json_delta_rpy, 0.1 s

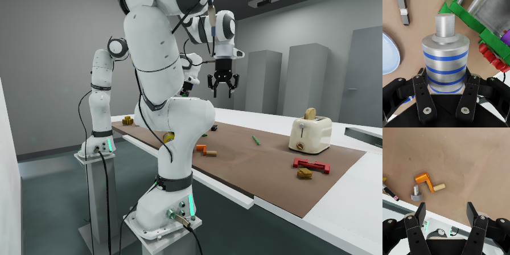R 340 -306 273, 0 -1 -100, 42 -91 0, 67. L 470 189 188, -24 22 -95, -81 -59 6, 57. Camera -346 -914 327, 62 75 -22, 77 -64 0

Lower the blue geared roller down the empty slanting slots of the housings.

{"left": {"position": {"x": 5.1, "y": -11.4, "z": -0.2}, "rotation": {"roll": -0.5, "pitch": 0.4, "yaw": -3.9}, "grip": 0.20}}
